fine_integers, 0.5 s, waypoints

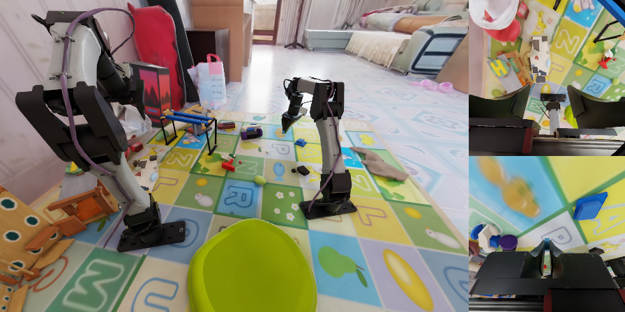R 453 -323 72, 5 -1 -100, -84 -54 -3, 10. L 270 356 300, 45 2 -89, 3 -100 -1, 87. Camera -300 100 550, 76 -14 -63, -17 -98 0
45274,-32275,7236,-27461,14907,-670,969,26999,35558,29959,-30443,-367,-7262,8700

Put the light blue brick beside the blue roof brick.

45455,-38162,2982,-28851,12516,-60,426,26982,35549,29969,-30448,-371,-7263,8700
